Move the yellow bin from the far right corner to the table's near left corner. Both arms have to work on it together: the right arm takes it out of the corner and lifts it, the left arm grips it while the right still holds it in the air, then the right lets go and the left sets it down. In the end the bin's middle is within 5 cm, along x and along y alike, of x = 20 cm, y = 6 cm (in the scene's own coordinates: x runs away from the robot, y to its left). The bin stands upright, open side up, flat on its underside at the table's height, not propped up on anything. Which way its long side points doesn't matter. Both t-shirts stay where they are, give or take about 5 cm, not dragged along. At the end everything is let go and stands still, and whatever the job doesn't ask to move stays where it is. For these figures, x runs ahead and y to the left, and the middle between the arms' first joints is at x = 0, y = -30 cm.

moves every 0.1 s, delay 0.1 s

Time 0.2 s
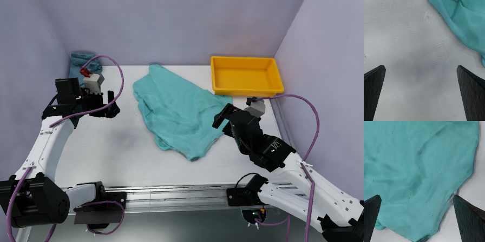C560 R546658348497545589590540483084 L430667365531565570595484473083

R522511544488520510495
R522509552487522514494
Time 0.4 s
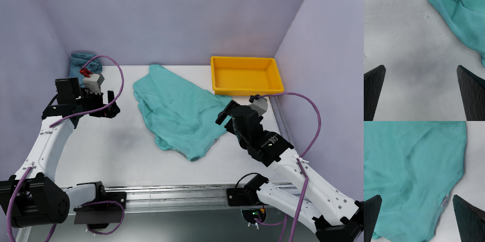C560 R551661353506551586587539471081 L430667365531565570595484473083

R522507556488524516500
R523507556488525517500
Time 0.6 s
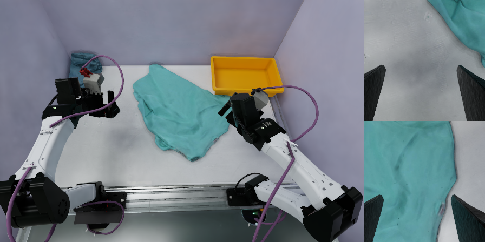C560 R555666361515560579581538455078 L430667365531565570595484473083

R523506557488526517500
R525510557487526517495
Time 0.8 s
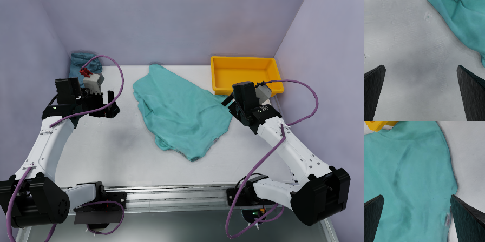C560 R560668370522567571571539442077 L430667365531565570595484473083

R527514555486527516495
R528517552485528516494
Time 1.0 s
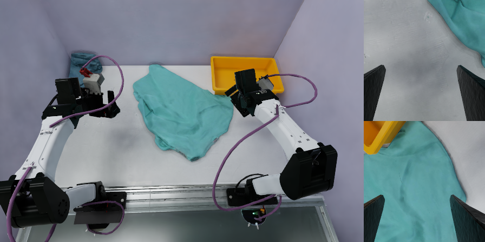C560 R564671380526574563559539429074 L430667365531565570595484473083

R528519551484528515500
R528521549483529515495
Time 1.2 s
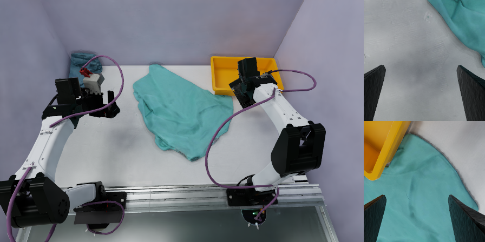C560 R569674390529580553546537419071 L430667365531565570595484473083

R529524546482529515500
R526524537482527513500
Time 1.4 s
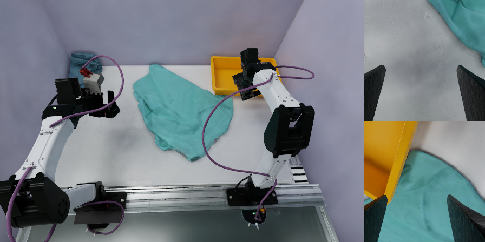C560 R574678400530585543531533411068 L430667365531565570595484473083

R524523528483525512500
R517518514485520509495
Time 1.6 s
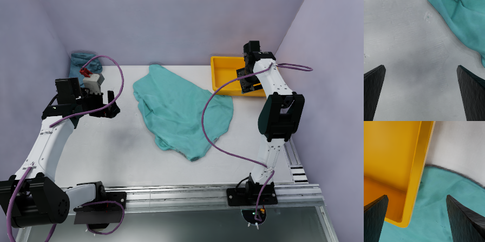C560 R578682410529590533517529406067 L430667365531565570595484473083

R512513505487515508495
R506507493489510505500
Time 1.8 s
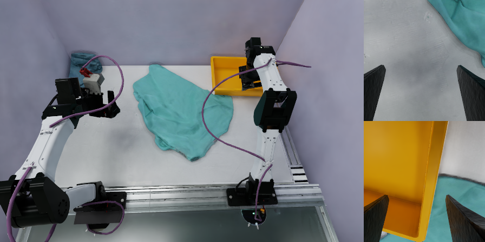C560 R581685415528592526507525403064 L430667365531565570595484473083

R502502488492506503500
R501499485493503502500
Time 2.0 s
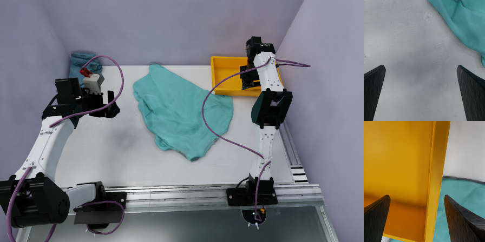C560 R582687416527594521502521402062 L430667365531565570595484473083

R501497489496502501500
R501496493
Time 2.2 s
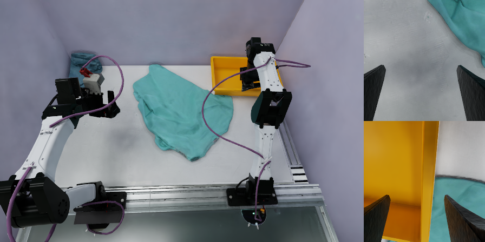C560 R582687414526595518501518402062 L430667365531565570595484473083

R502498495
R502497495
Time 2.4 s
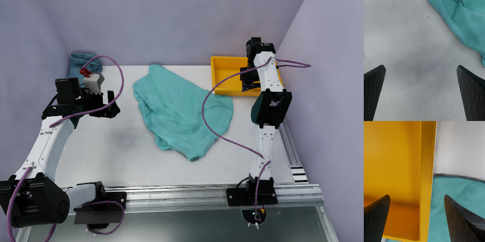C560 R581687414526595517501518402062 L430667365531565570595484473083

R502498495
R502498495
R502498495
R502498495
R502497496
R502497495
R502497496
R502497496
R502497496
R506508498
R510518499
R512531503
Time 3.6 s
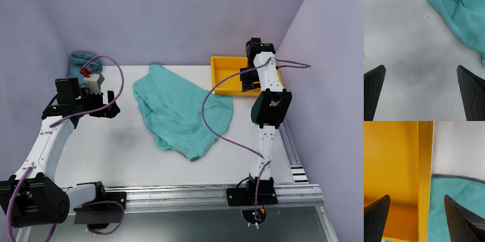C560 R582689413526595515500515401062 L430667365531565570595484473083

R513533510503502500500
R510525516506501499490
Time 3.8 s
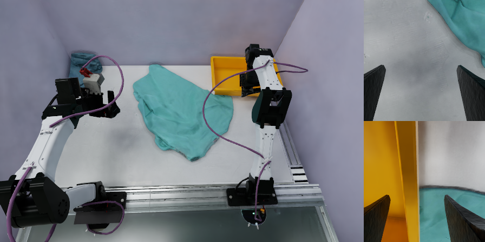C560 R583697411526596510499511401062 L430667365531565570595484473083

R506521518507500499490
R503514516506499499481
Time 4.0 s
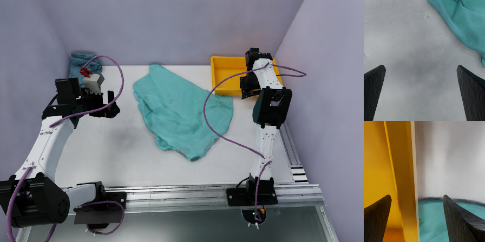C560 R585701412526596511498512401056 L430667365531565570595484473083

R502512512504499499487
R502508508503499499460
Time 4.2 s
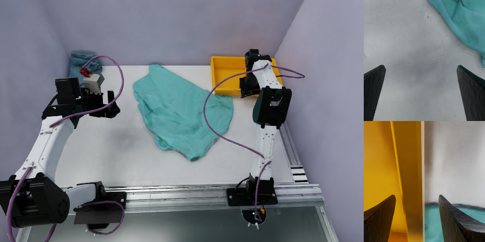C560 R585703414526596514498515401045 L430667365531565570595484473083

R502507505501499499460
R502507502500499500469
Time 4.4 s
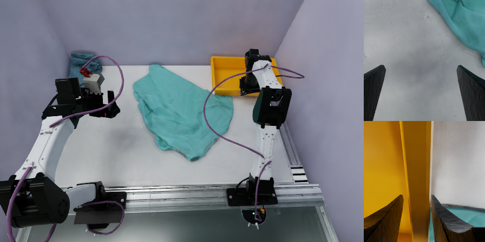C560 R585703415526595515498516401018 L430667365531565570595484473083

R502504503500499500495
R502504503
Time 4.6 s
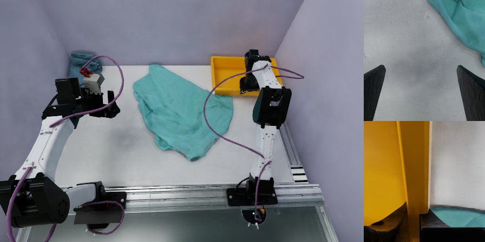C560 R585704415526595515498516401005 L430667365531565570595484473083

R502504503
R502504503
R502504503
R502504503
R502504503
R502504502
R501504502
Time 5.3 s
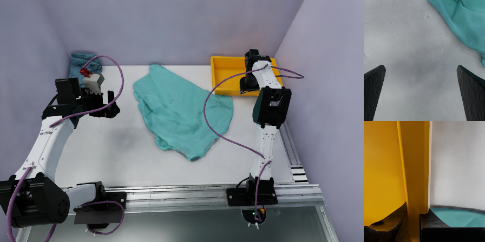C560 R585704415526595515498516401005 L430667365531565570595484473083

R501503501
R501503501
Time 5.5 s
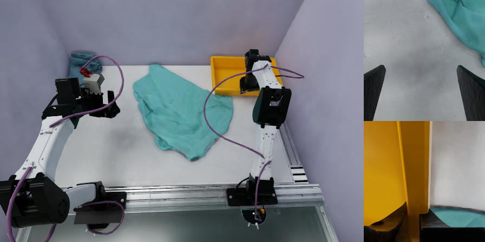C560 R585704415526595515499516401005 L430667365531565570595484473083

R501504501
R501504501
R501503501
R501503501
R501504501
R501504501
R499492499
R498480498
R497466496 L502494501499501501500
R495452494 L503488501498502501500
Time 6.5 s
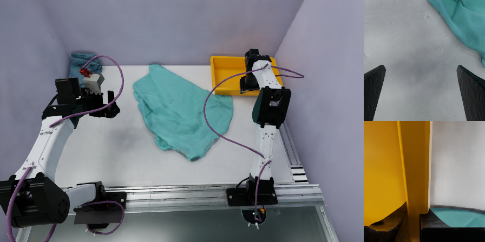C560 R585703415526595515499515401005 L430667364531565570595484473083

R493439492 L508483503495505503495
R490431491503500499496 L514478507494508504495
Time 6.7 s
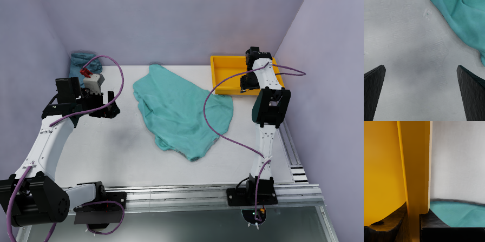C560 R585699415525596513499514401005 L430667364531567568595483474083

R475439478 L518480507491512506494
R460452464 L519487504489513507500
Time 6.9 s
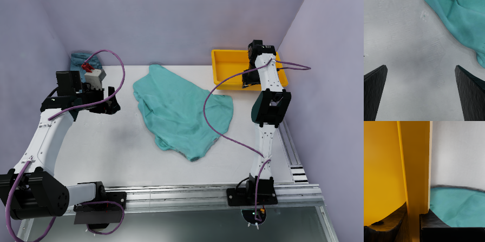C560 R584690415525595516499517401005 L433663366532569565594483471079

R444466449499497499496 L518494501487513508495
R437458447504494499496 L518496499486513508500
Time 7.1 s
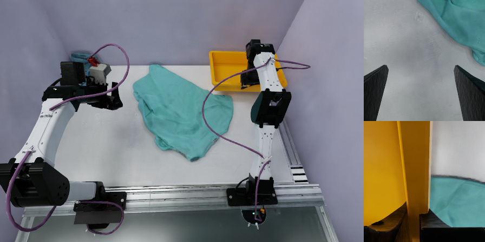C560 R579690409525597509500509400005 L436661368534573559593484466076

R439449453512490499496 L518497498486514508495
R443446462517489500496 L517497499487514508500
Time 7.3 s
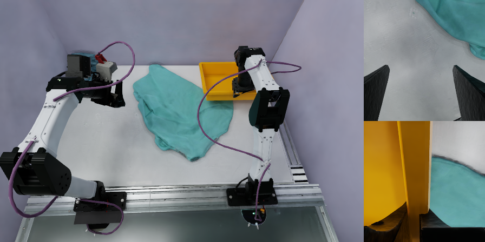C560 R568689397524597503507501400005 L439661369536578552591484461073

R446453464517487501496 L517499498487514508500
R445463463515485501496 L517500497487514508500
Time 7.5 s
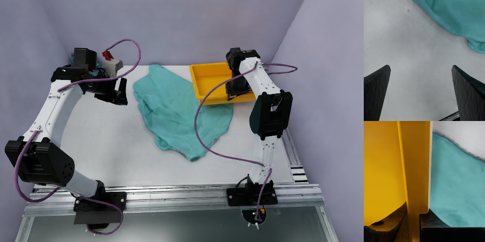C560 R559684389523597508515505401005 L441661370536582544589484457071

R444471460512483501496 L518501497486514508495
R442474458511482501496 L517501497486515508495
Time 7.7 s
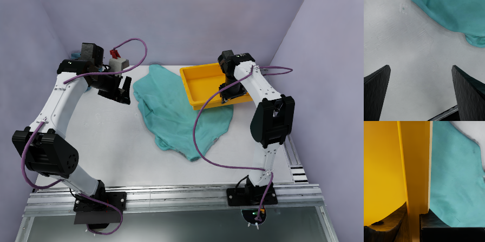C560 R550682382522597512524507403005 L444661371536586537586484452071

R442474459511481502496 L515502495487513508494
R442474458511480503496 L513502493488512507500
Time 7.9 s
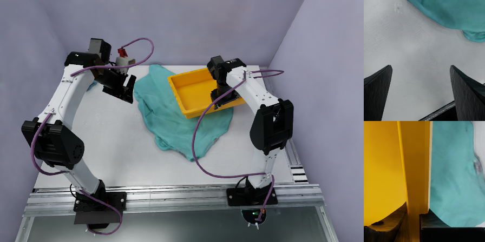C560 R541681374520597515536507407005 L447661372536589529584484448067

R442476458511480503496 L509501491490510506500
R441478459510479504496 L506499492492508504500
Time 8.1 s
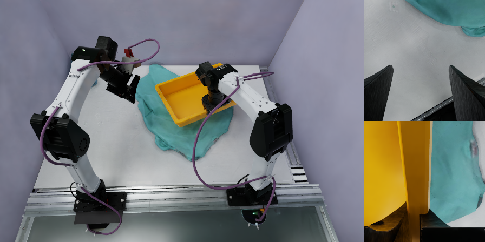C560 R531680366518597518547507412005 L450662373534591523581483444065

R440482459509478504496 L503499492495506503500
R439485460509478505496 L501498493497504502500
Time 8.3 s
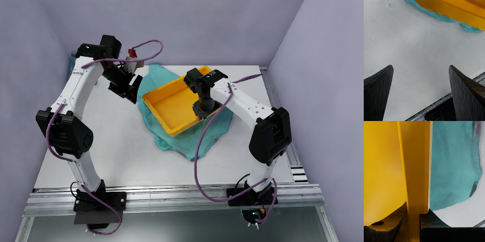C560 R521680359515597520558508419005 L450663372534592519580482443064

R444488465509480505496 L501497494498504502500
R448492469508482505496 L501496496499503501500
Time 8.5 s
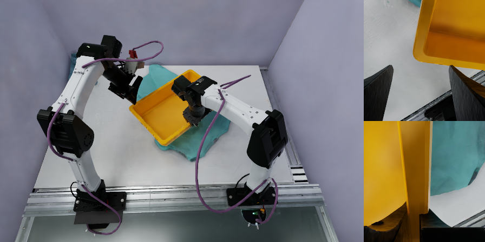C560 R512680352511597523568509428005 L450663372533593517580482442064

R460495479507488505496 L501496497500503501500
R469499488506492504496 L502497497
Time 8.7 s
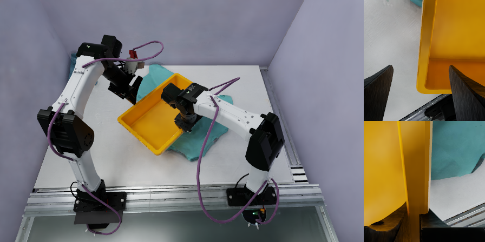C560 R504680345507597525576511435005 L450663371533593516580482442064

R481498497506497504496 L502497498
R488494503506499504496 L502497497
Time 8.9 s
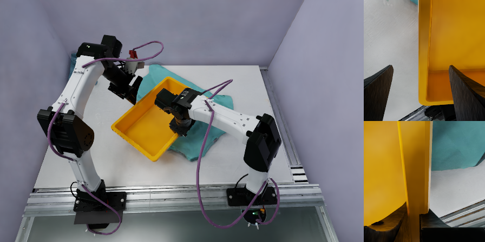C560 R500681342506597525579511440005 L450663371533593516580482442064

R493490505506501504496 L502497497
R494489506506501504496 L502497498
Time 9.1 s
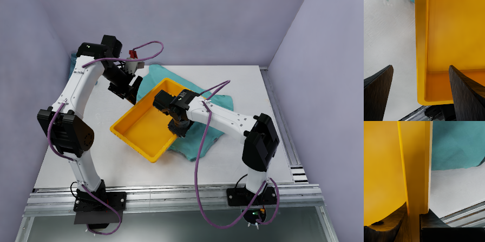C560 R499682342506597525579511440005 L450663371533593516580482442064

R495489506506501504496 L502497498
R495489506506501504496 L502497498
R495489506506501504496 L502497498
R495489506506501504496 L502497498
R495489505506501504496 L502497498
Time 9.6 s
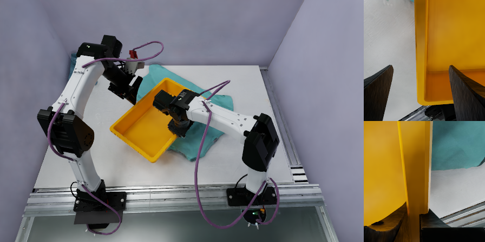C560 R499682342506597525579511440005 L450663371533593516579482442064

R496490505506501504496 L501498499
R497490504505501503496
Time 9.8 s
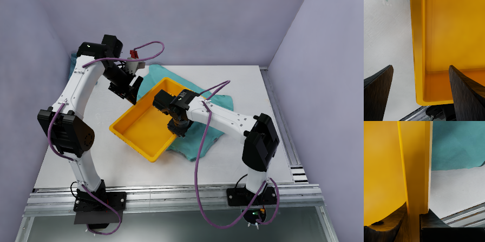C560 R499682343505596526579512440005 L451662371533593516579483441064

R499491503505501502496
R500491502504501502496
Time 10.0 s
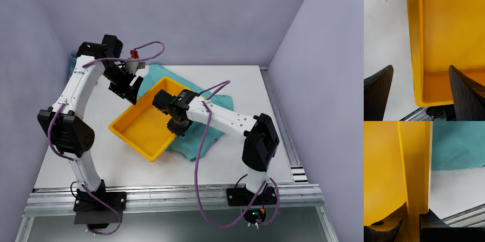C560 R498682343504596526579513440005 L451662371533593516578483440064

R500491502504501502496
R500491502504501502496
R500491502504501502496
R500491502504501502496
R500491502504501501496
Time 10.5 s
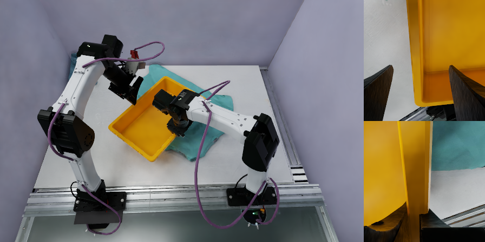C560 R498682343504596527579513440005 L451662371533593516578483440064

R500491501504501501496
R500492500503501501496
